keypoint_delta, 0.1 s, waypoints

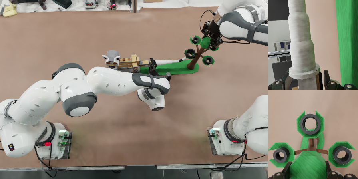R 399 752 556, 1 100 3, 36 2 -93, 59. L 100 945 544, -9 24 97, -6 97 -25, 57. Camera 1032, -1 94 35, 100 1 0

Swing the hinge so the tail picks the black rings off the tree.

R500503502529502461474498531 L500500499500495502499504500
